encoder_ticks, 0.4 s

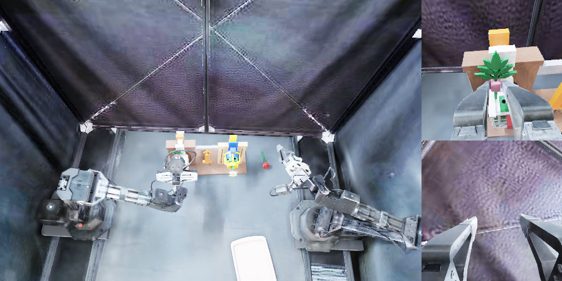R joints -22 -56 59 114 -41 132, 211 -288 298, 83 47 -30, -4 60 80, 51. L joints 0 15 19 73 85 -122, 209 106 204, 95 10 -28, 9 -100 -4, 12. Camera -240 -37 1267, 44 1 -90, 4 -100 1
1798,1411,2714,3341,1581,3545,51,2052,2215,2266,2874,3017,664,12

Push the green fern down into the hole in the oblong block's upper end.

1798,1411,2714,3341,1581,3545,51,2054,2228,2255,2891,3020,646,0
